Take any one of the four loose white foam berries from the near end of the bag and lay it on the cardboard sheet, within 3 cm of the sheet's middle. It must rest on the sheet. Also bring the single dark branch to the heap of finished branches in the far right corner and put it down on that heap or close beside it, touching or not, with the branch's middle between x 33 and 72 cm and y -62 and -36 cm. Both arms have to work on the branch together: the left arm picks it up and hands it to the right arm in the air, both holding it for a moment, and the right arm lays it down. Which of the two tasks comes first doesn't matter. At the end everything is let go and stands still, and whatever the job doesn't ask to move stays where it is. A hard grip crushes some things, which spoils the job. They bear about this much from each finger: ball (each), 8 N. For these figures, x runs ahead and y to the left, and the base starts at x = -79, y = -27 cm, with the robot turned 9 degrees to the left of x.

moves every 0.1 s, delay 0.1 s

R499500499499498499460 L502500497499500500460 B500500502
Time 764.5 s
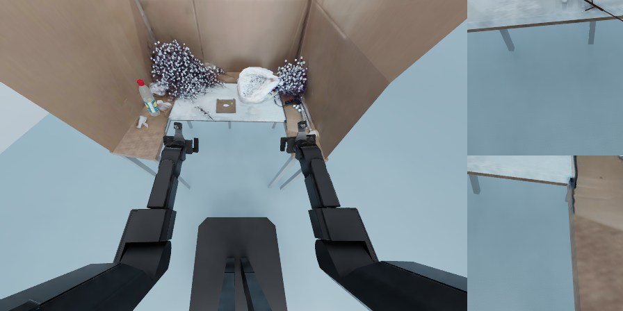C561 R571631351505554584599486503099e581607234 L440632349492554584599513501099e434607231

R499501497497495498460 L504502493497499499460
R498500496495490497460 L508501488495498498473
R501497495494487495460 L512500483493498498493
R501494496494485493475 L516502479492498497500
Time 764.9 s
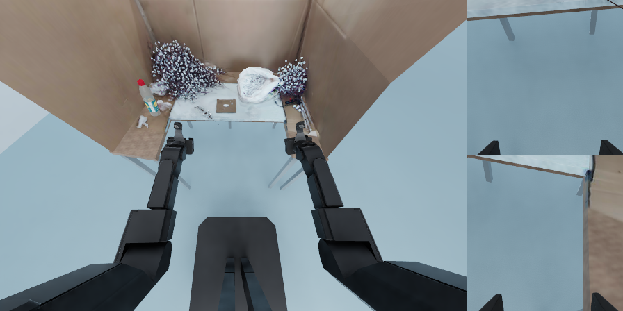C561 R569632349496561579597484516034e586605235 L441633345491561579599511502057e436607230

R498492497494484493490 L516502478492498497500
R496492498493483494500 L517501478492498497500
R498493497493483494500 L517501477492498498500
R499494497494483493500 L517501477492498498500
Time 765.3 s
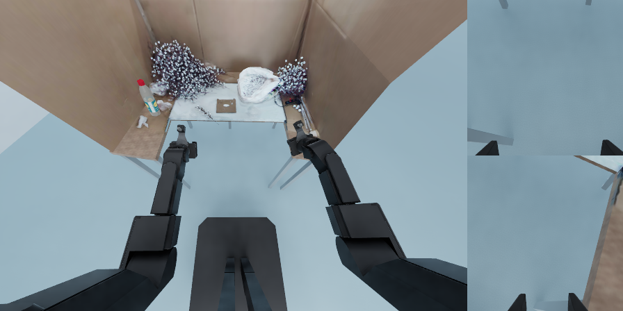C561 R567631347483570570589481541023e596600238 L446634338491571570600509504057e440608227

R499497496493484493500 L517502478492498497500
R499498496492484493500 L517501478492498497500
R499499496492484494500 L517501478492498497500
R502500496492484493500 L517501478492498497500
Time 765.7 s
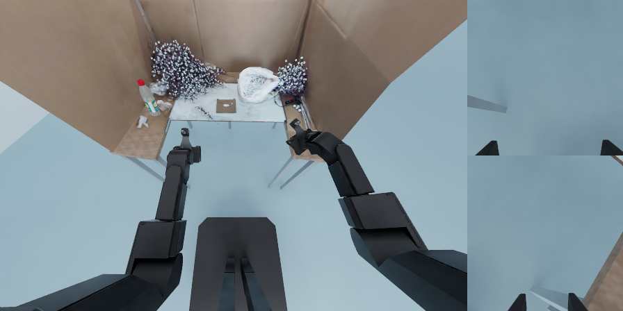C561 R564629344472577557574480564023e604595245 L451635330491580560600506507057e444609224

R502501495491484493500 L517502478492498497500
R501501495491485493500 L517502478492498497500
R502500496492485493500 L517502477491498497500e504500492
R501501495492485494500 L516502478492498497500e502500493
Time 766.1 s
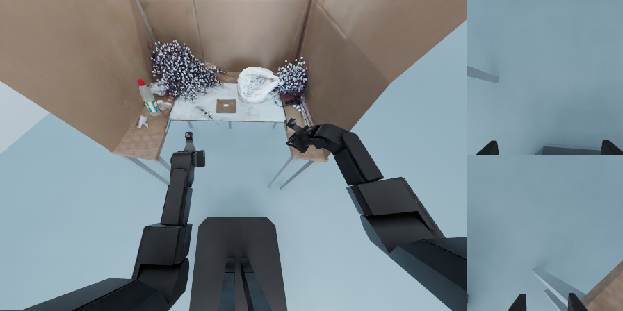C561 R563628342467586540555483582023e609589253 L456637322493587548599503510057e448610222

R503502497493487494500 L514500481494499498500
R503502498494491496500 L509501484495499499500
R503502497495493496500 L509501487496499499500
R504503497496494496500 L510501488496499498500
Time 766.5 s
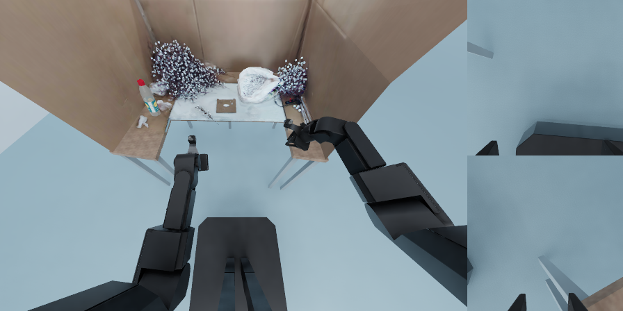C561 R562628341467590528540486591023e611584259 L460637317493591541599502511057e448610221

R504502497496494497500 L509501488496499498500e497500497
R504501498496495497500 L507501489497499499500e494499498
R505502499497496497500 L506501491498500499500
R504502498497496497500 L503501490497499499500
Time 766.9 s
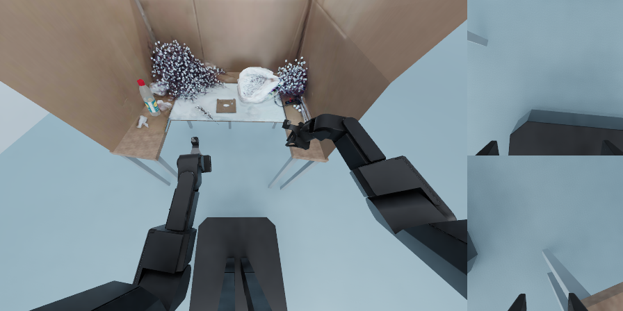C561 R561627340467592522532489594023e611582263 L462637314494593537599501512057e449610221

R504502497496495497500 L505501489496499499500
R504501499498497498500 L505500492
R506501501 L504500495e496500497
R506503499 L504500496e496500498
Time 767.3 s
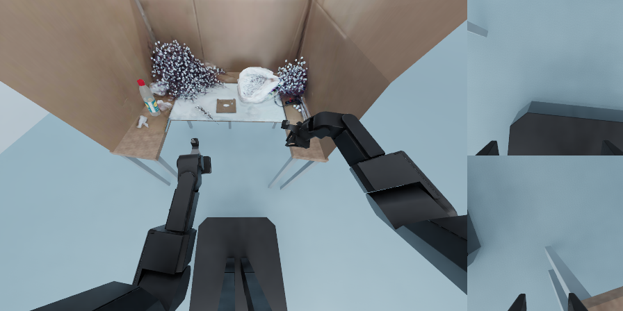C561 R561627339467593518527491596023e611581265 L463637312495594534599501514057e448610221

R506503499 L503501496
R505503498 L499500496
R504502498 L500500496
R501502499 L500501497
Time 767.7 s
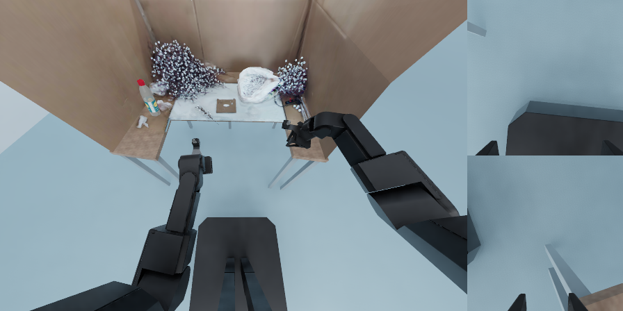C561 R562627339468593518528491596023e612581265 L464637312495594534599501513057e448610221

L500501498
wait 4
B505501500
B510501500
B515502501
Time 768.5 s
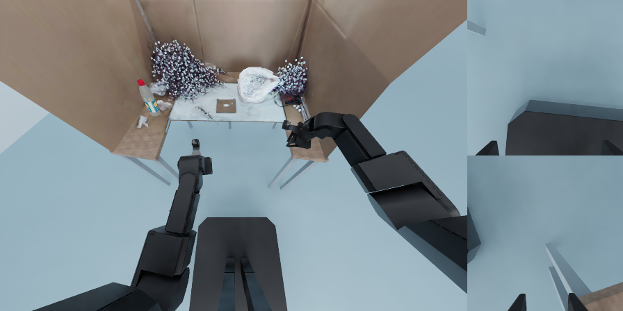C561 R562628339468593518528491596023e612580266 L464638311495594534599501513057e448610221

B519502501
B520503501
B521503501
B520503501
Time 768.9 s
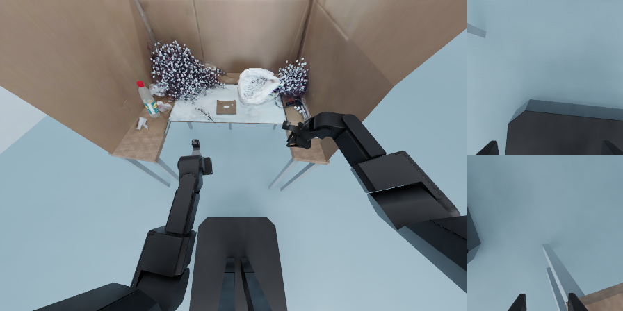C560 R564622339469593518530491595023e613575264 L465632313496594534599501511057e448604223

B520503501
B520503501
B520504501
B521504501
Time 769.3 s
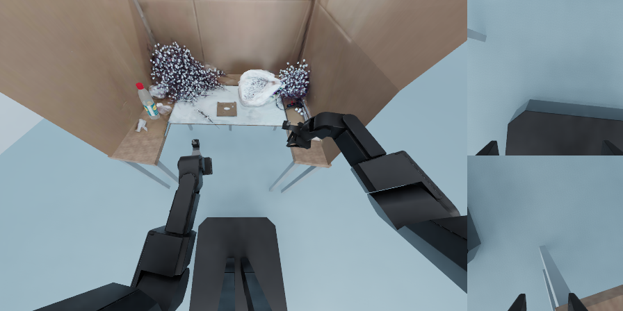C560 R561625344468593518528491596023e611577270 L463634317495594534599501512057e446606226

B521504501
B521503501
B521503501
B520503501
